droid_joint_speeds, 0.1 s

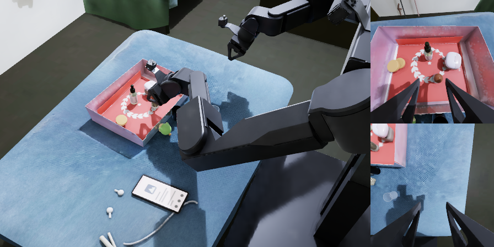R joints -47 53 68 -118 -64 -61 68, 404 -261 148, 35 1 -94, 0 -100 -1, 51. L joints 51 -7 -74 70 56 53 -38, 585 1 84, 69 -8 -72, -11 -99 0, 53. Camera 75 741 928, 31 -59 -74, -88 -47 0

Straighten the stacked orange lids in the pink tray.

[0.00, 0.00, 0.00, 0.00, 0.00, 0.00, 0.00, 0.50, -0.22, 0.18, 0.47, -0.20, -0.09, 0.71, 0.53, 0.45]
